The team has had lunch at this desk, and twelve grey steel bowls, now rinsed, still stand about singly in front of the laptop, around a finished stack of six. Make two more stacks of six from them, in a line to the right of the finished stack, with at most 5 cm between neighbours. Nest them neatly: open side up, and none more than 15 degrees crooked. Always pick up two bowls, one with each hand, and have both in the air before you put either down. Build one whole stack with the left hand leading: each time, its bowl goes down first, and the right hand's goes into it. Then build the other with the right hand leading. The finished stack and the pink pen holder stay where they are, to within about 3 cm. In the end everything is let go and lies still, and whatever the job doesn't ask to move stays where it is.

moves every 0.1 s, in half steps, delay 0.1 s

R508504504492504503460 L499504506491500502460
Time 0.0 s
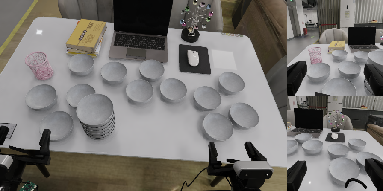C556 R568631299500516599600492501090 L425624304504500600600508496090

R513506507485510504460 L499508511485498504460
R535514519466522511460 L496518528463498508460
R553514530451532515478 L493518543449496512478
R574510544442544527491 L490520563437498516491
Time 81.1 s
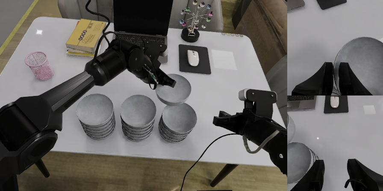C556 R568618315500571571600504496034 L520625347550581530575477438008

R521482504511504491500 L546528432499536506493
R510490510508502497500 L527540454499528508493
R507490510504502499500 L517550469499522508493
R506490511506502501500 L510550480499516508493
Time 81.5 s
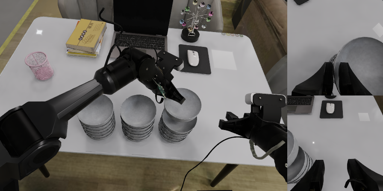C556 R571616313504567574600499495034 L527627337552583521562481424008

R503490510506502501500 L509544485498514507493
R503490510 L508530491498510504493
R500494507 L507524492498508501493
R499496506 L505516494
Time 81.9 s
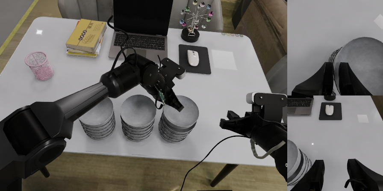C556 R572615314505566575600498495034 L528633335549585518557484420008

R500498503 L505510494
L504510492
L504510492
L504510492
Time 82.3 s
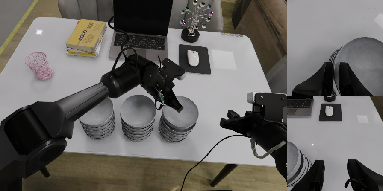C556 R572615314505565576600499495034 L528634335549585518556485419008

L504508492
L504506495
L502504496
hold
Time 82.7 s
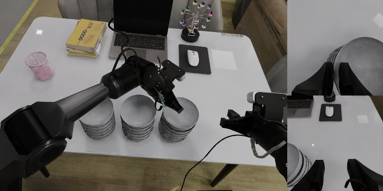C556 R572615314505565576600499495034 L528634335550585517556483419008

hold
hold
hold
hold
L500498500500500500527
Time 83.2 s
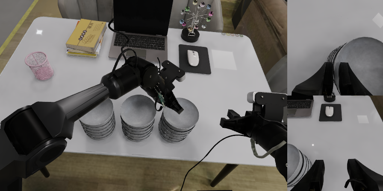C556 R572615314505565576600499494034 L528635334550585516556483419008

L498498501500500500527
L494488502506496498519
L490478503509494495500
L473448508523488490500
